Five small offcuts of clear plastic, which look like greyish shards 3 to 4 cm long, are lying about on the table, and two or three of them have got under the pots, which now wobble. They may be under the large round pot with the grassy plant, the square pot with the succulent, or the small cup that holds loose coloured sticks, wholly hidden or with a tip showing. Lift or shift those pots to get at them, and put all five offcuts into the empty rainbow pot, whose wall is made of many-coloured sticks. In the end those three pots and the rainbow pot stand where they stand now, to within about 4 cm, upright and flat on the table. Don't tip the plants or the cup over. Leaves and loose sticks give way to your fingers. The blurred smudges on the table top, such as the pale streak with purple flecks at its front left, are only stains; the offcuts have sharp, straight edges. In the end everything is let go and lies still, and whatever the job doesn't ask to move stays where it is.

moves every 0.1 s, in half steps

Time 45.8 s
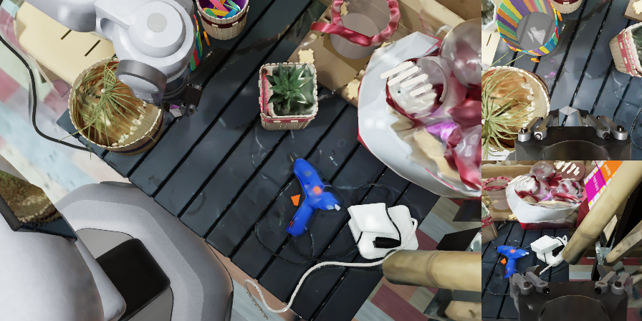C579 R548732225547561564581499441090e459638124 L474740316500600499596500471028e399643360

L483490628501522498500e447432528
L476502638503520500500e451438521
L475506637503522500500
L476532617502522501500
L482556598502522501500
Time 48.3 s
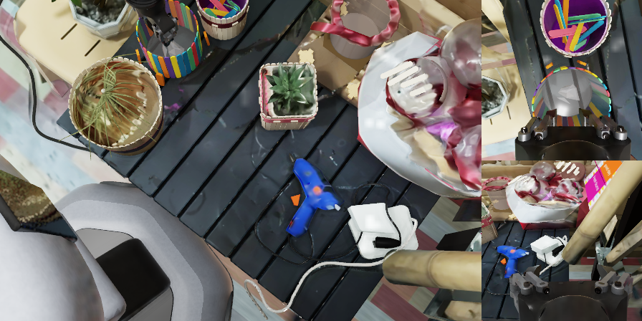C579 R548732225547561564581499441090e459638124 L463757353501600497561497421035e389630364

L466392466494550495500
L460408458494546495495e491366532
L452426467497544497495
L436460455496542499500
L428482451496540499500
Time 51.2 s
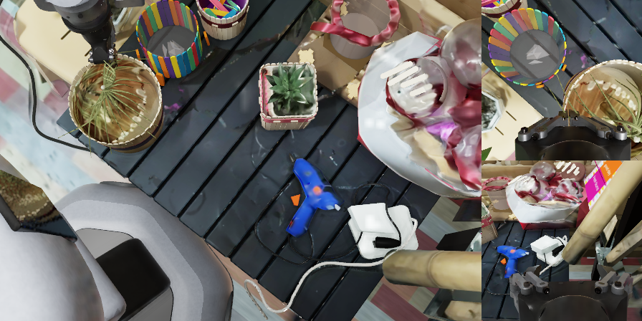C579 R548732225547561564581499441090e459638124 L444754338502600491514490401003e396606371

L497478500
L501462496e499466502
L505452494e500458500
L504466495
L504486495
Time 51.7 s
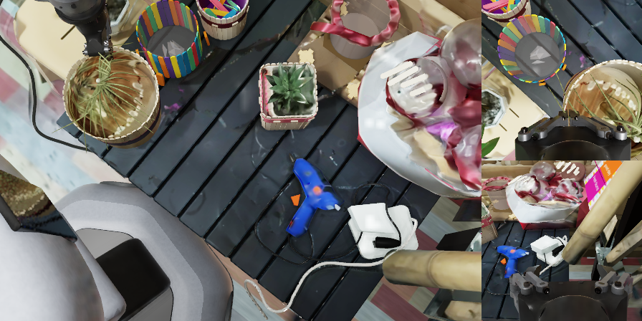C579 R548732225547561564581499441090e459638124 L444747339502600491514491401003e394600371

L500498494
L501498496
L501498496
L501498496
L501498496
L501498496
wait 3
L525502487
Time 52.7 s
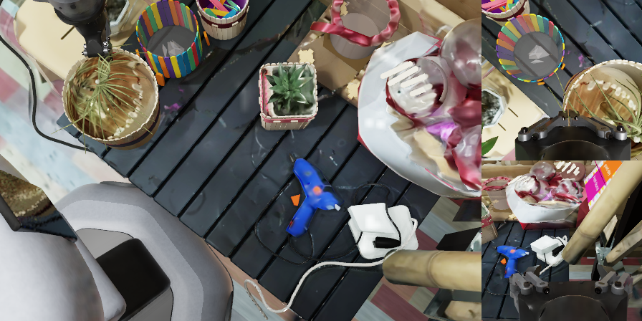C579 R548732225547561564581499441090e459638124 L444747337502600490514490402003e396600371

L546504474
L581506458
L596510453e615520498
L608510445e623522492
L607510449
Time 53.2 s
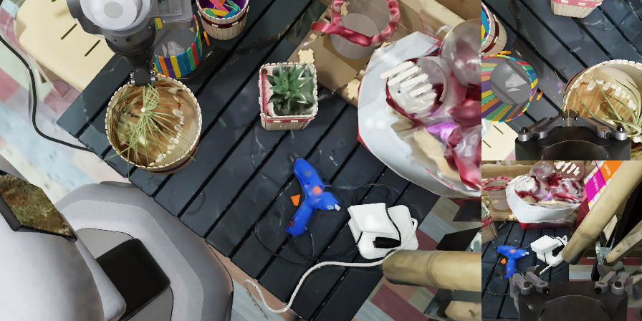C579 R548732225547561564581499441090e459638124 L464749325502599490515490402003e418604370

L607512449
L608512448
L589510458
L569510469
L537518487
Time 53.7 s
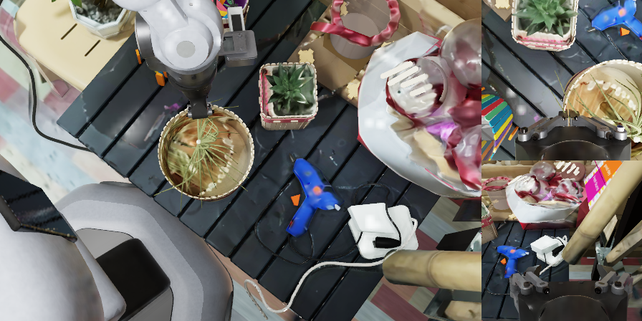C579 R548732225547561564581499441090e459638124 L485751314502599490514490402003e438610365

L518524497e533508486
L505520504e525498490
L502510504
L503504508
L505502504
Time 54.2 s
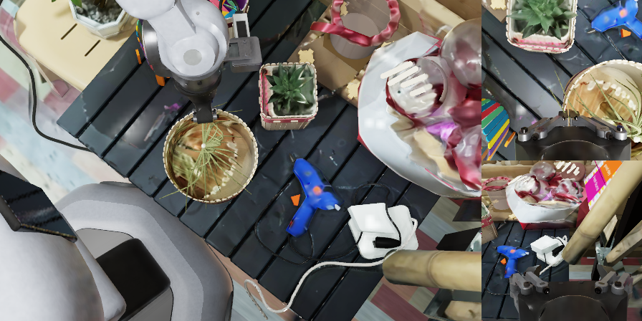C579 R548732225547561564581499441090e459638124 L485754314502599490514490402003e442611363

L505500504500500500520e516486493
L503496503500500500520e519482493
L503496508503500500516
L496502505
L496504502
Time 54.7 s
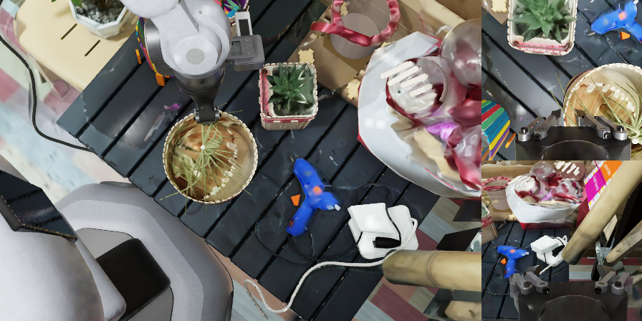C579 R548732225547561564581499441090e459638124 L486753314502599490514490402022e444609362

L497504503
L497504503
L496504502
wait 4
L502478501501500496500
L502456501503500490500
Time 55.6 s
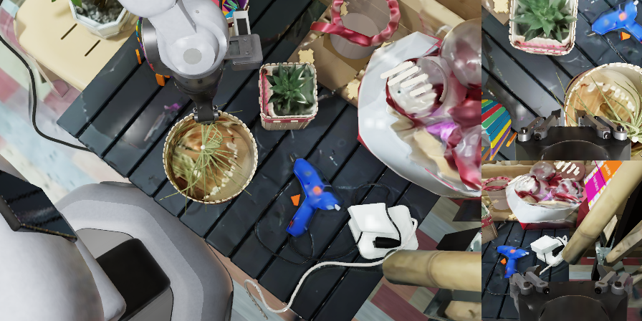C579 R548732225547561564581499441090e459638124 L486751315504600491514491401022e442607363

L488444511506500487500
L473446516505500488500
L450444536506500484540
L436438553508500481540
L418438559507498482540e335464529
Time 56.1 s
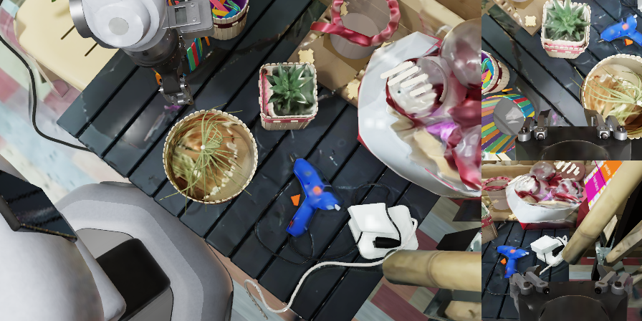C579 R548732225547561564581499441090e459638124 L477737325519598498513496401057e422596369

L419440557506498481538e315472515
L427460551506498481526
L439478540507498482514
L451490532505498488500
L461496524502498491500e409508480
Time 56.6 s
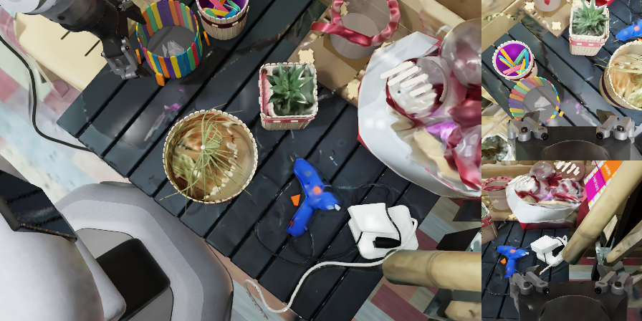C579 R548732225547561564581499441090e459638124 L463730337533594504513500401089e388593369

L481498516e445510487
L490500502
L498498496
L498498496
L500500497
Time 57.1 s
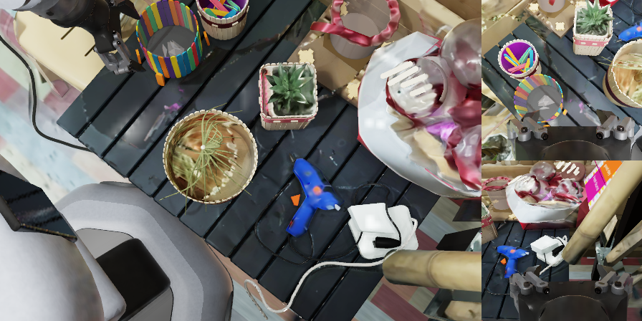C579 R548732225547561564581499441090e459638124 L461730339535594505514500401089e382594368

hold
hold
hold
hold
hold
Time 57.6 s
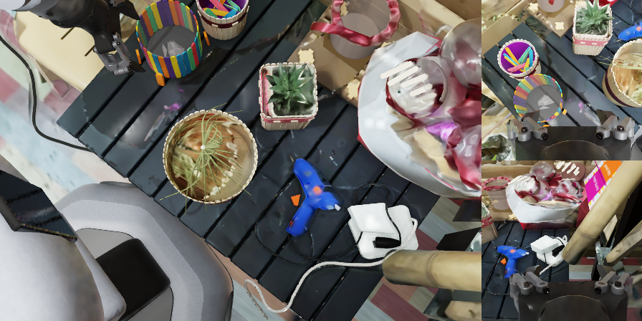C579 R548732225547561564581499441090e459638124 L461730338535594505514500401089e382594368

hold
hold
hold
hold
hold
